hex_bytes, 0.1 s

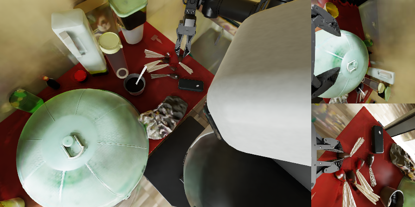R 132 724 500, -8 87 -49, -99 0 16, 19. L -309 456 -132, -31 58 75, 92 -1 39, 92. Camera 743, 0 95 31, 100 0 0

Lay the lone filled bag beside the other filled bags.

800800800800800800909800800800800800800000
